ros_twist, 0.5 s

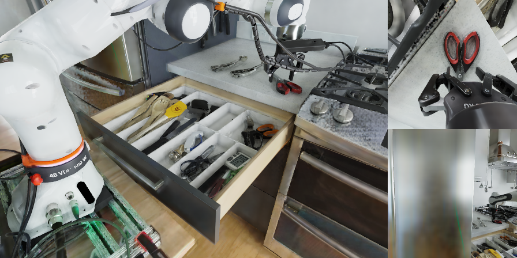R 793 -129 17, 4 0 -100, -78 63 -3, 78. Camera -57 -524 409, 55 60 -58, 72 -69 -2

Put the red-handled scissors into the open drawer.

twist: {linear: {x: 0.000, y: 0.001, z: -0.005}, angular: {x: 0.00, y: 0.00, z: 0.00}}
gripper: {position: 0.074}
